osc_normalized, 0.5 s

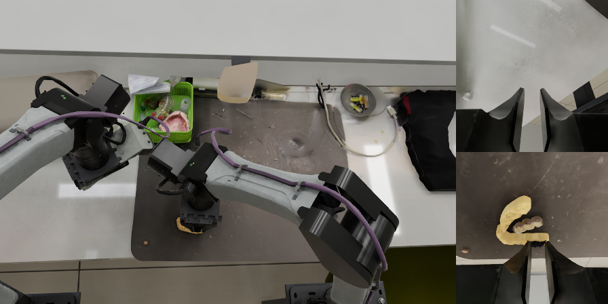R 164 -26 26, -1 0 -100, -9 -100 0, 16. L 246 196 85, -1 0 -100, -88 -48 1, 19. Camera 0 0 853, 37 -11 -92, -4 -99 10

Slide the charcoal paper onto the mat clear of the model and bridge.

[0.039, -0.107, 0.171, 0.000, 0.000, 0.000, 0.78, 0.000, 0.000, 0.000, 0.000, 0.000, 0.000, 0.59]
